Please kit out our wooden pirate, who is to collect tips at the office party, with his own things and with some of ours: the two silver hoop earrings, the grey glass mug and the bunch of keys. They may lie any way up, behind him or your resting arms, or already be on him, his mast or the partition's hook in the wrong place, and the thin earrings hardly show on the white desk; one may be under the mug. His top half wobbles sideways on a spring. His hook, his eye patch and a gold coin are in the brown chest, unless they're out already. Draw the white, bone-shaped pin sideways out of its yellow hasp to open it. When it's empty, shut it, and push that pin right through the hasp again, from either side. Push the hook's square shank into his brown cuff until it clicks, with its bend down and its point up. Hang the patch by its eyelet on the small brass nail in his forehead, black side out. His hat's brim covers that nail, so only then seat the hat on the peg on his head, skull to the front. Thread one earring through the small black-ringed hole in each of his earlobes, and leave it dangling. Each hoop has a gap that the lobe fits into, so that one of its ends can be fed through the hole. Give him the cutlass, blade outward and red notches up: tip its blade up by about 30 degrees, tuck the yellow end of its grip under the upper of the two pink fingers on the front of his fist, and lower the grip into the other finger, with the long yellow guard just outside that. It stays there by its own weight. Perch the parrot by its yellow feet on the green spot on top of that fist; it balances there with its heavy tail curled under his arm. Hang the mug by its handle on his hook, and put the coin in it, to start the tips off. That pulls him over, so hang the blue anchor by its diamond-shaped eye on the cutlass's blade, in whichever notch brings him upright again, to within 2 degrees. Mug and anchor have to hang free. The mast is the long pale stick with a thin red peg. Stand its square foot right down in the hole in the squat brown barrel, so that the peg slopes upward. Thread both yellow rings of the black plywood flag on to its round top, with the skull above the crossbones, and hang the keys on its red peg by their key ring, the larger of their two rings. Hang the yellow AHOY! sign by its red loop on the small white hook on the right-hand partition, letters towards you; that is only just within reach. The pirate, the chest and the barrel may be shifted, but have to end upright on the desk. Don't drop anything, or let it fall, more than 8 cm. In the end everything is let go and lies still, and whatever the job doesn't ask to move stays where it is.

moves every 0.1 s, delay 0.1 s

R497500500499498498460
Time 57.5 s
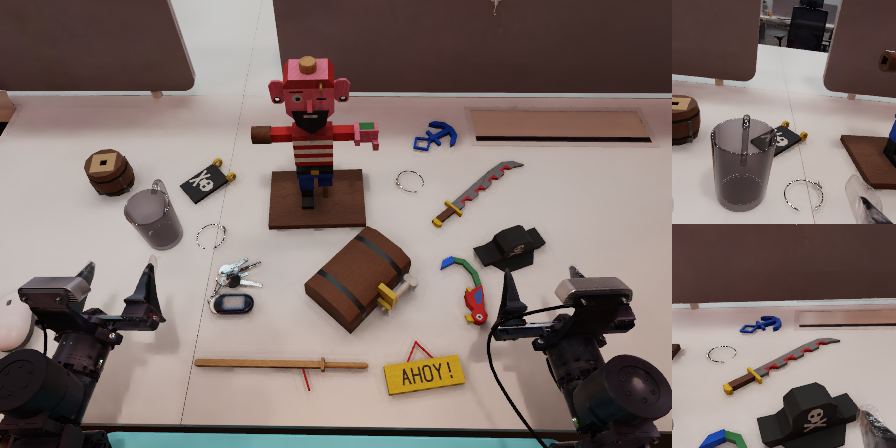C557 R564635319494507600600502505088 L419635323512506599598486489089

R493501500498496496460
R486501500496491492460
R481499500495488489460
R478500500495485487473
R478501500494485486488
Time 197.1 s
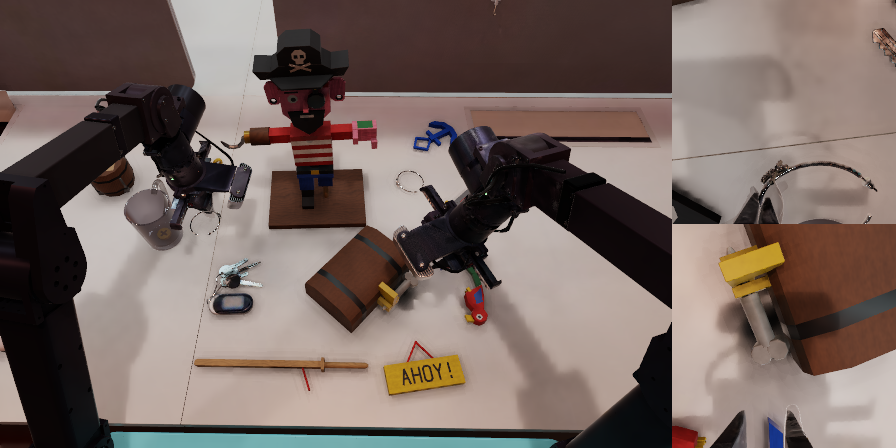C557 R532652332469595500455485588017 L440661363509600501482502402002

R510499519494518496500
R510499521494521496500
R509500522494522496500
R508501522494522497500
R508502522495523498500
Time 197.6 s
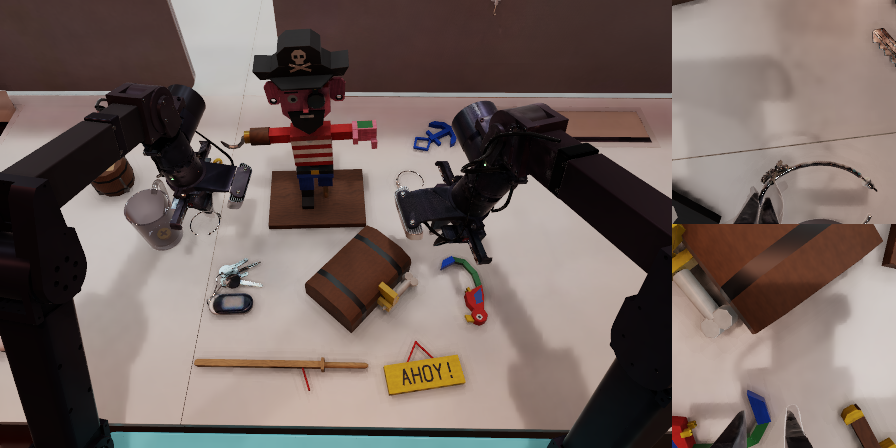C557 R535650343472596502485494599017 L440661363509600501482502402002

R506503522495523499500
R505503523495522499500
R504505522494522500500
R504506521494522500500
R503507521494523501500
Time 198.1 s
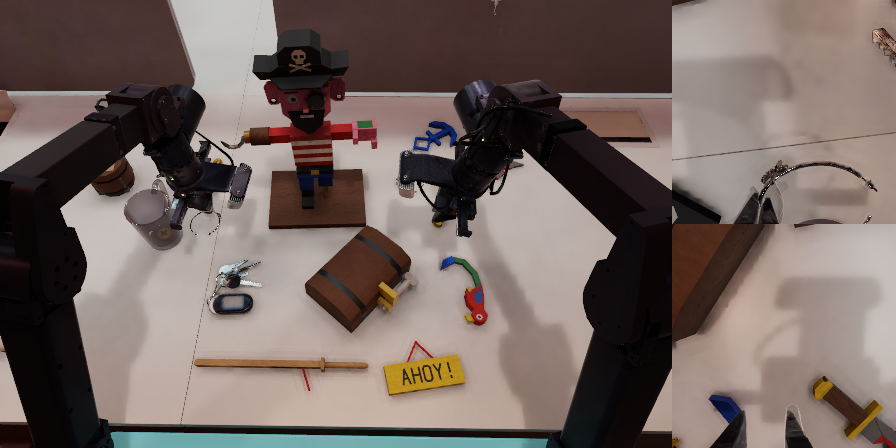C557 R537651353473596504519501598017 L440661363509600501482502402002

R501507521495523501500
R500507521495522502500
R498508522495522503500
R497509523496523503500
R496510523496523503500
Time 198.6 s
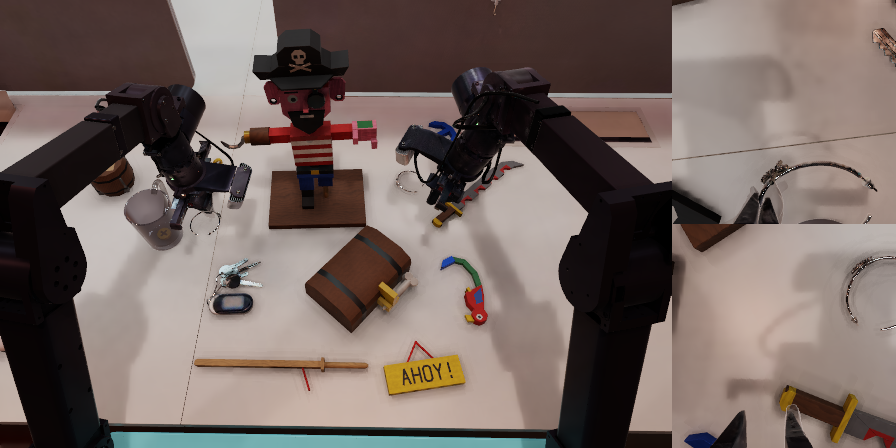C557 R536653363472596507547508588017 L440661363509600501482502402002

R493509526498521503500
R492509525500518503500
R493507519500514502500
R493505516501510501500
R493505515502507500500
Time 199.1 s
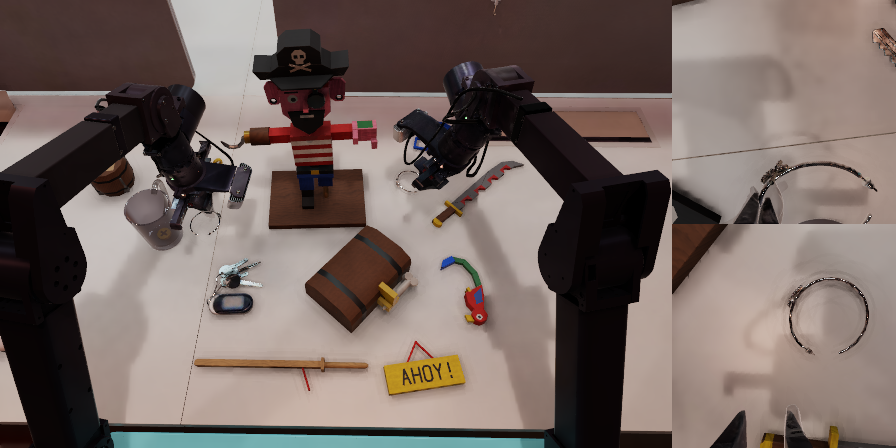C557 R534657373471595513570512570017 L440661363509600501482502402002

R494505513503505500500
R497504510503504499500
R498503510503503499500
R498504509502503498500
R497504509503503498500
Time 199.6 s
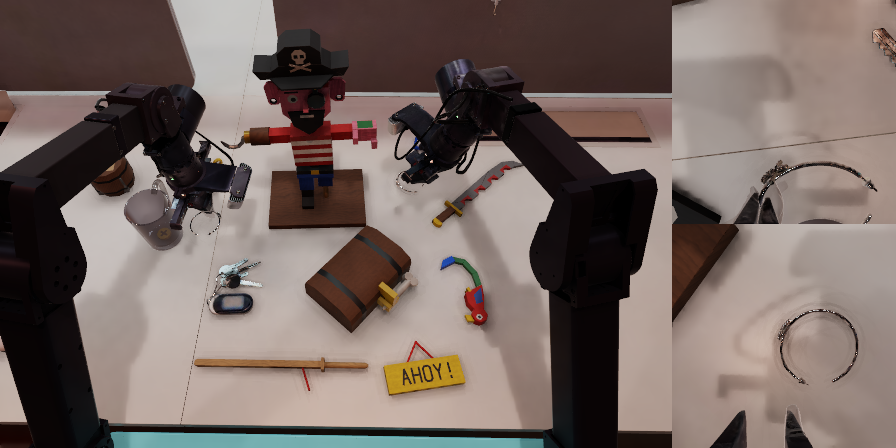C557 R531658377470594517573511567017 L440661363509600501482502402002

R497503509503502498500
R498503509503502498500
R500503506502502498500
R501502505
R501502504
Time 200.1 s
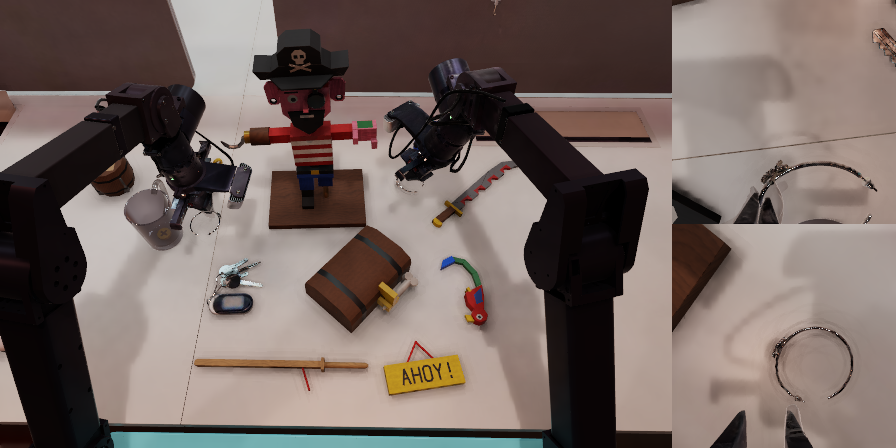C557 R530658379471594520575509566017 L440660363509600501482502402002

R501502503
R502503503
R502503503
R501502502
hold
hold
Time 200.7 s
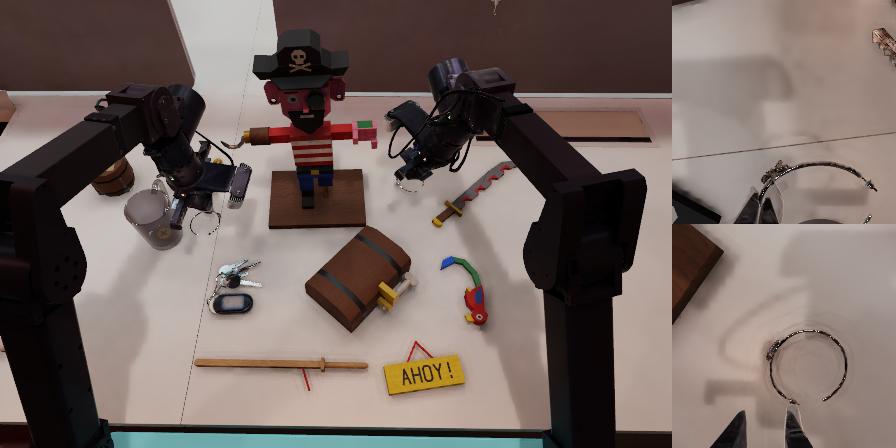C557 R530659380472594521575507566017 L440660363509600501482502402002

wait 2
L501499495498498499499
L501499490497495498499
L502497481494490496499
L504496475491486493499
L507494472490483492499
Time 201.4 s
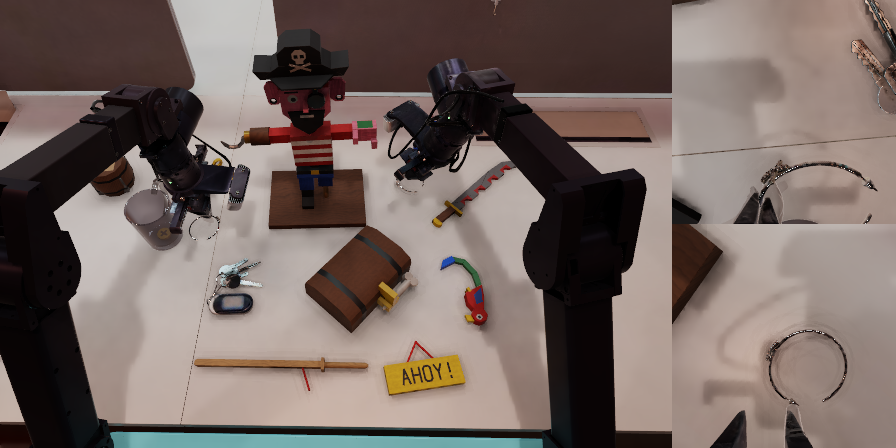C557 R530659380473594521575507566017 L440659359511599497489498401002

L508492471490481492499
L511490474491481491499
L513489476492480491499
L514488481493480490499
L514486483493480490499
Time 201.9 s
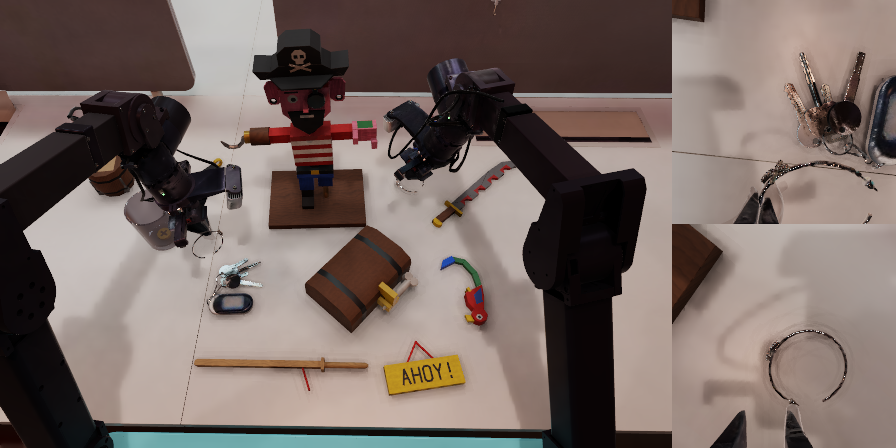C557 R530659380473594521575507566017 L443654347526596490519485403002

L516485488494480489499
L516484491495480488499
L517483496497481487499
L517482500498481487499
L517482504498482487499
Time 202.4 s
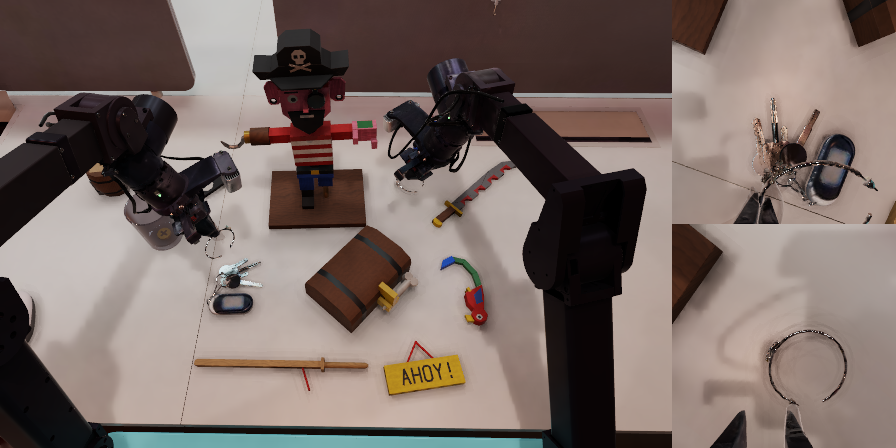C557 R530659380473594521575507566017 L449646343541591495541476412002

L516483506498482486499
L512487507498486488499
L509489506498490491499
L508491506499492493499
L507490506499492493499
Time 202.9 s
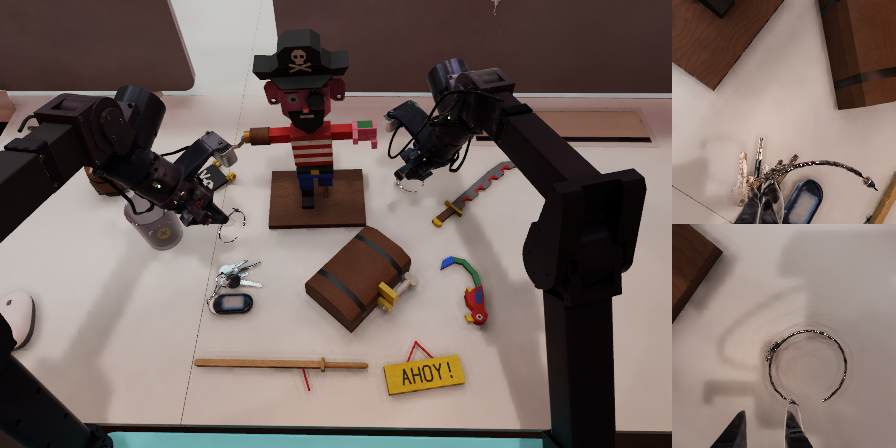C557 R530659380473594521575507566017 L453640345555583504556467424002

L508489507499492491499
L507489508499491491499
L508485512499489488499
L509482515498486486499
L509480517496485485499
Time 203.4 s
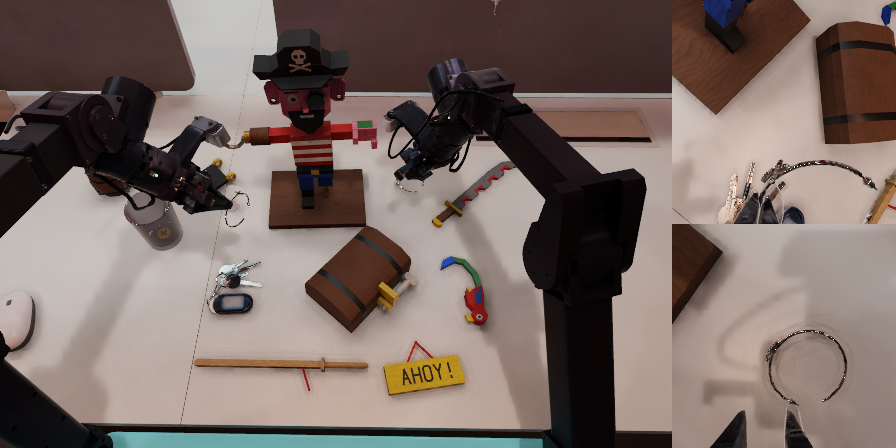C557 R530659380473594521575507566017 L455635349563577511562460433002

L508479518495485484499
L507480519495485483499
L506481520494485483499
L505483520493486484499
L503484520492486484499
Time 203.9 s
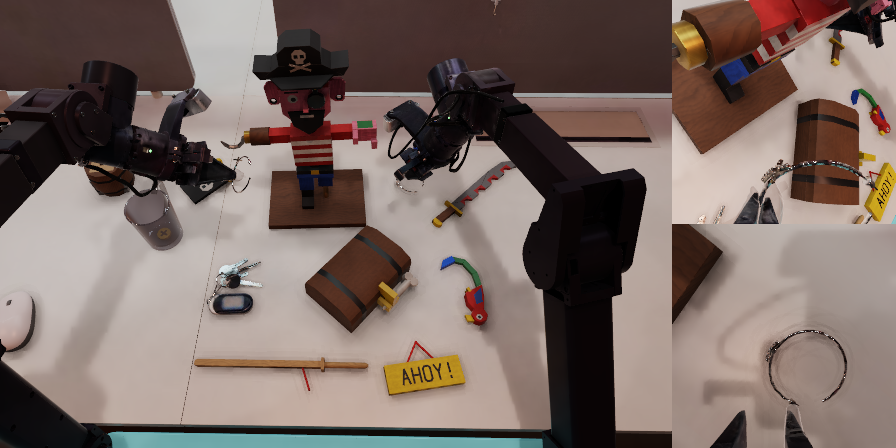C557 R530659380473594521575507566017 L457626357575562524565439455002

L503487521490487483499
L503488522490488483499
L504491521489490484499
L504491521488491484499
L505494520487492484499
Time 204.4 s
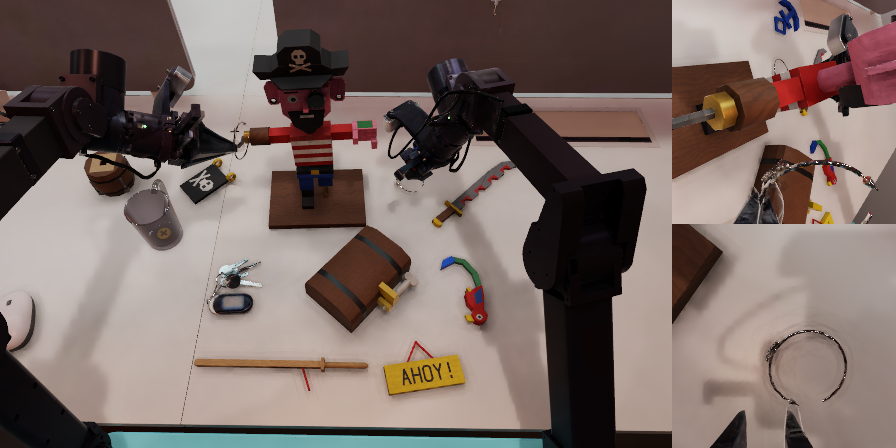C557 R530659380473594521575507566017 L458622366582549530556419479002

L506496518487493485499
L506497512491496489499
L506498510493497491499
L507498509494498492499
L507499509495499493499
